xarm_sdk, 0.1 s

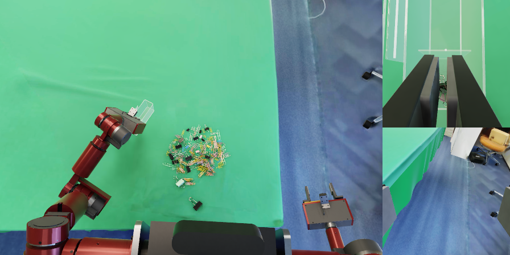R 289 -426 100, 93 2 -37, 13 -95 27, 78. L 552 314 64, 42 -21 -88, -45 -89 0, 5. Camera 7 46 1262, 40 2 -92, 5 -100 0
right.set_servo_cartesian([289.1, -425.8, 99.7, 143.9, -63.0, 40.8])
right.set_gripper_position(846)
left.set_servo_cartesian([551.8, 313.8, 64.0, 179.8, -27.9, -26.9])
left.set_gripper_position(56)

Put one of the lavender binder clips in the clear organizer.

left.set_servo_cartesian([551.9, 313.9, 50.5, 179.8, -27.8, -27.0])
left.set_gripper_position(20)
